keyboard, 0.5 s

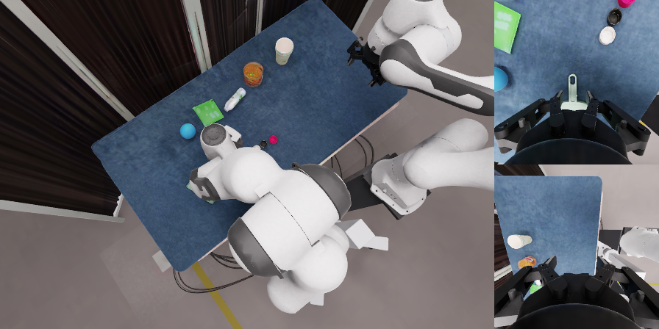R 361 829 496, 0 100 1, 62 1 -79, 85. L -86 1093 271, 0 100 0, 82 0 -57, 48. Camera 1144, 1 97 24, 100 -1 0

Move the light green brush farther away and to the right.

L> a13 f1 s6 x1
